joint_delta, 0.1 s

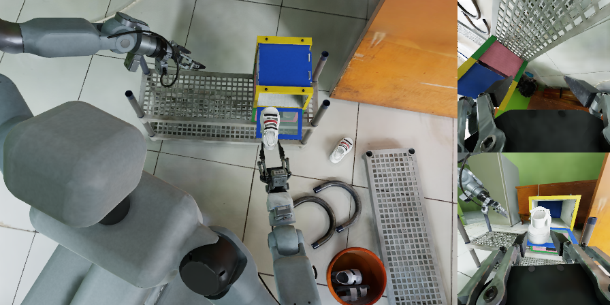R joints -106 29 22 117 36 31 0, 381 -193 419, 83 55 -4, 55 -83 5, 47. L joints -37 -29 96 -102 68 -19 1, 546 152 388, 45 -54 -71, 43 83 -36, 99. Camera 1 -248 1521, 26 13 -96, 46 -89 0

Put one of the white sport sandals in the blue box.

R504500500501502498499454 L500500500500500500500501
